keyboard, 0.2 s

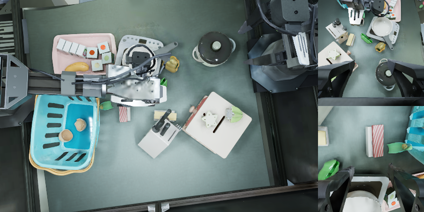R -83 678 63, -32 95 1, -95 -32 -1, 55. L 195 477 165, -65 75 -10, -14 1 99, 62. Camera 774, 0 100 7, 100 0 0

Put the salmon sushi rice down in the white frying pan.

R> a9 f13 s16 e1
